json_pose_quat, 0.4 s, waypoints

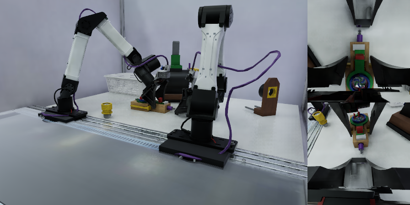R 272 -113 25, 3 97 -25, 100 -5 -6, 46. L 286 2 35, 1 -71 -71, -100 -1 0, 77. Camera -598 -497 284, 83 50 -23, 51 -86 0
{"right": {"position": [0.272, -0.113, 0.025], "rotation": [0.439, -0.587, -0.531, -0.426], "gripper": 0.046}, "left": {"position": [0.286, 0.002, 0.035], "rotation": [0.268, 0.656, -0.651, 0.273], "gripper": 0.077}}

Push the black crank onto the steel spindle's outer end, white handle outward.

{"right": {"position": [0.272, -0.110, 0.031], "rotation": [0.445, -0.571, -0.536, -0.435], "gripper": 0.000}, "left": {"position": [0.286, 0.003, 0.036], "rotation": [0.269, 0.655, -0.652, 0.273], "gripper": 0.076}}
